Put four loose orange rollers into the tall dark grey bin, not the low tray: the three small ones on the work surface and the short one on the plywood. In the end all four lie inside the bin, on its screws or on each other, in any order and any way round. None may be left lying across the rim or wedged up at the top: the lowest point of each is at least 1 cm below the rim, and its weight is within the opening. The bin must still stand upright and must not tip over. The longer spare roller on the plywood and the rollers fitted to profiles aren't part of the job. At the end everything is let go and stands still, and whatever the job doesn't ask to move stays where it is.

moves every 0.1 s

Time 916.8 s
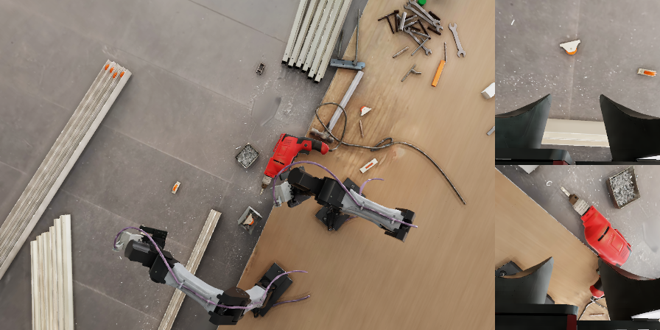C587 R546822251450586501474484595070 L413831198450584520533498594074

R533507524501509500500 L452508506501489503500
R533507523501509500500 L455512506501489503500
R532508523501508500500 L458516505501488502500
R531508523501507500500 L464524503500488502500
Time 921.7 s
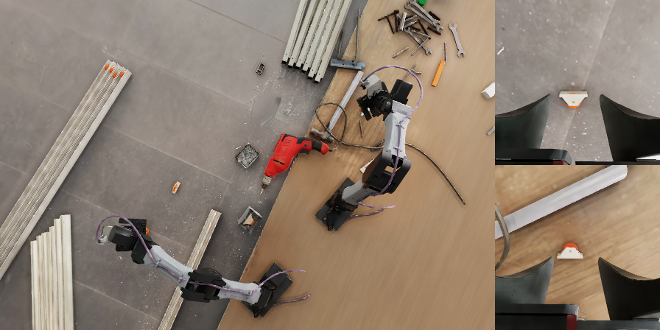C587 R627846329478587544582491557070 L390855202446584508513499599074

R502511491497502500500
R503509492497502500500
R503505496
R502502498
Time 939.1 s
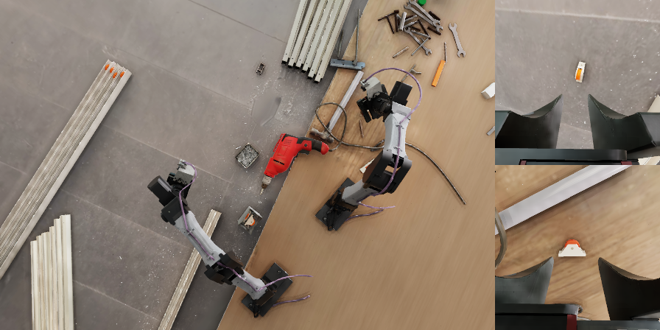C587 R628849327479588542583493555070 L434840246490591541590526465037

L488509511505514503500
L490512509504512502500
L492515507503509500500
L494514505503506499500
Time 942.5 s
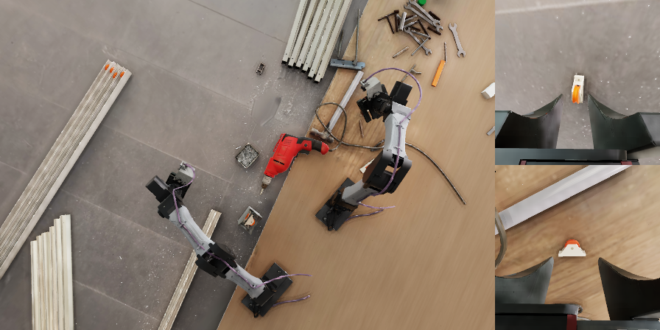C587 R628849327479588542583493555070 L430861247500592540586520454037

L500507500
L500505500499500500500
L500504500
L500503500
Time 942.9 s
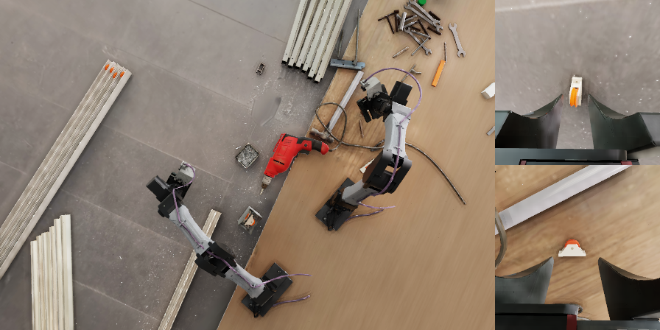C587 R628849327479588542583493555070 L430862246500592539586519453037

hold
hold
hold
L499500500500500500464
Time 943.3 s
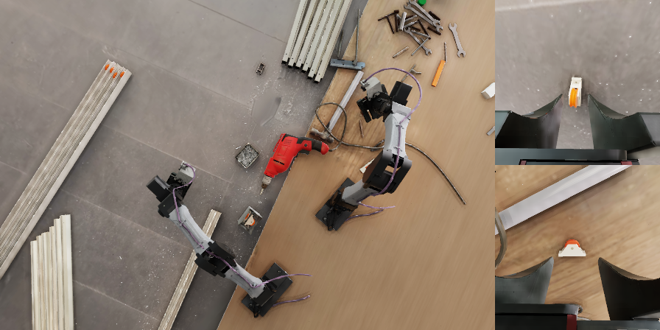C587 R628849327479588542583493555070 L430863246500592539586519453027

L499499500500500500464
L499499500500500500484
L499500500500499500488
L499500500500499500488
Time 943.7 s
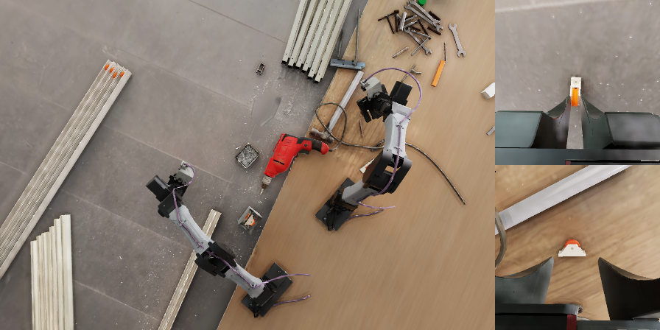C587 R628849327479588542583493555070 L430862247500592539586520453014

L500501500500499500488
L498488501502500502490
L496476503503500504490
L495463505505500506490
L493451506507499507490
L495437505507500507490
L498424504507500507490
L505410503507501506490
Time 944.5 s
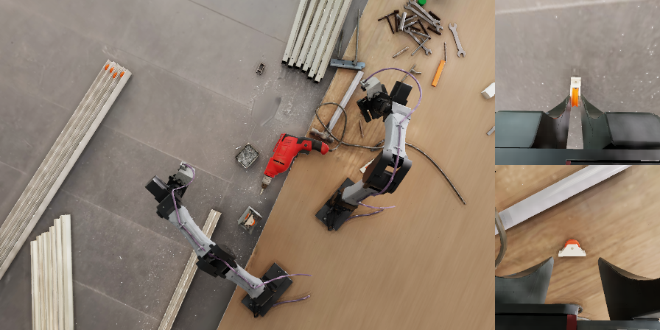C587 R628849327479588542583493555070 L431855246501592538586518453014

L503424504507501506490
L510422503507502505490
L522428497506502502490
L532426493506503501490
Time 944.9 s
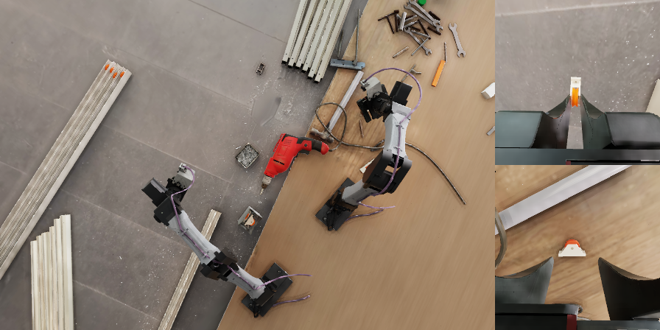C587 R628849327479588542583493555070 L434840242502593537587517453014

L536432494507503502490
L542443493506503501490
L547463490504503499490
L547477488503502498490
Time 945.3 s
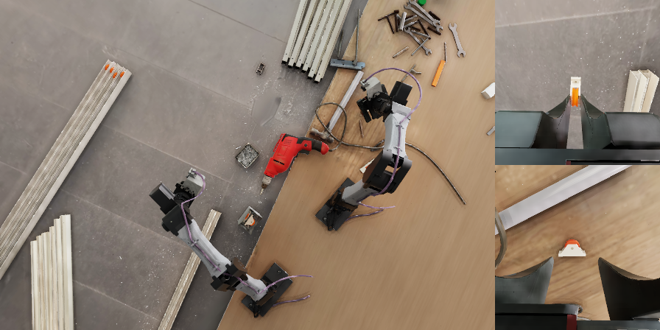C587 R628849327479588542583493555070 L445827239503592539585518450014

L546482487503502498490
L545481487503501498490
L545479487504501498490
L545480488505501499490
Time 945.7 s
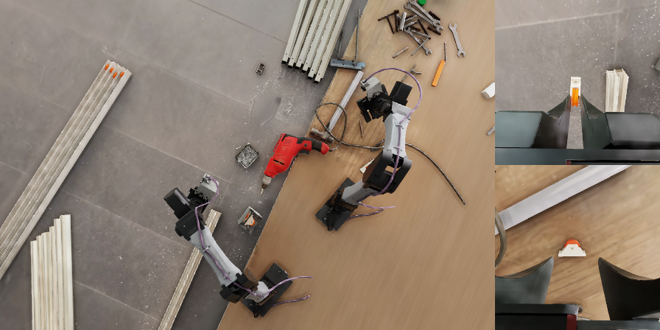C587 R628849327479588542583493555070 L458827234507593537584514448013

L545481487505501498490
L546482486504501498490
L545484486504501498490
L545485486504501498490
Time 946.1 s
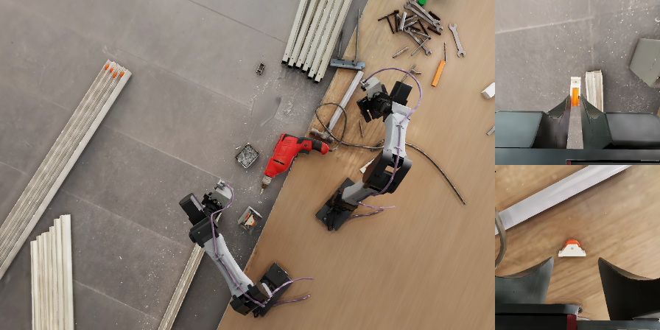C587 R628849327479588542583493555070 L471826229510593536583512446013

L545486486504501498490
L544486485505501498490
L544487485504500497490
L544488485504500497490
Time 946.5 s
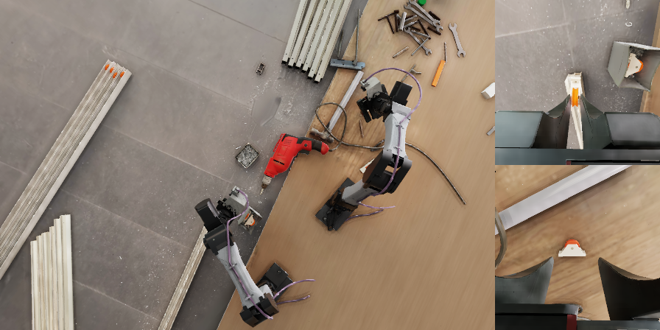C587 R628849327479588542583493555070 L483825224513592536582510444013

L544489485503500496490
L545490484503500496490
L544491483503500496490
L544492482503500496490
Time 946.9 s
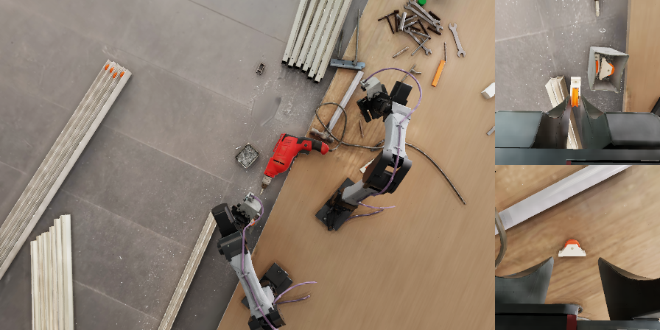C587 R628849327479588542583493555070 L496824219517592535581507442013

L543492482503500496490
L542493484503500495490
L531493488503499496490
L525501490501499496490
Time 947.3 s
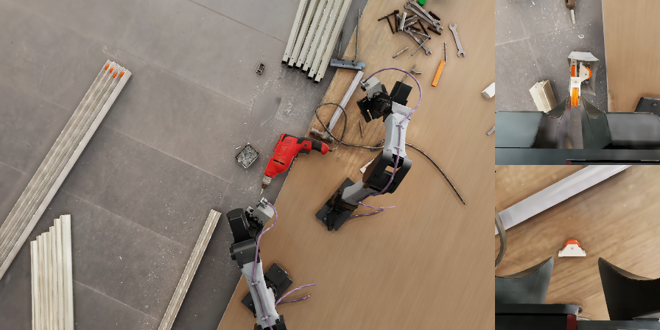C587 R628849327479588542583493555070 L506823215520592535581505441013

L521507492499499496490
L518507493499499497490
L513507495
L509508497500499498490
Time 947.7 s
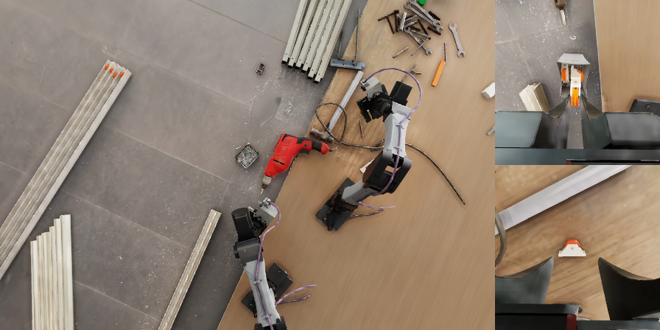C587 R628849327479588542583493555070 L510827213522592532581501441013

L508508496
L507506497
L507508497499500498490
L507509497
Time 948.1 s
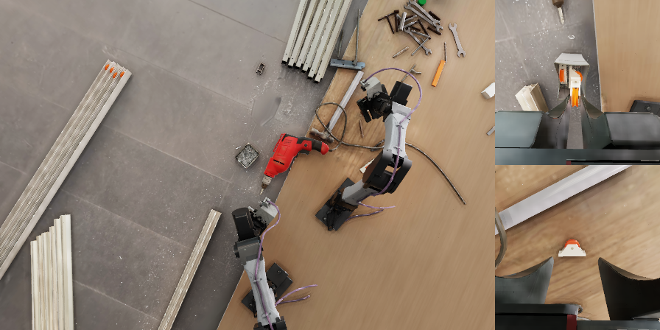C587 R628849327479588542583493555070 L510829213522592531581500442013

L507509498
L507509497499500498490
L507507497
L507505497
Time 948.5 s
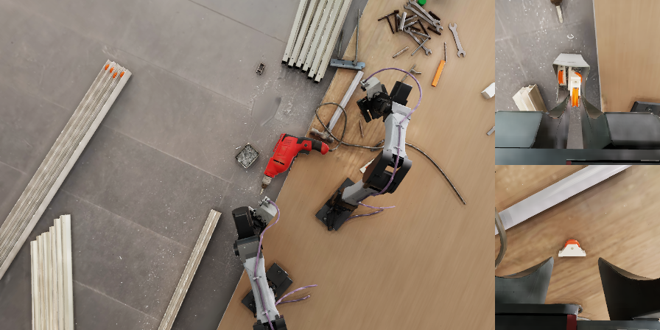C587 R628849327479588542583493555070 L510831213522593530581499442013

L507503498
L506502498
L506502498
L506502498
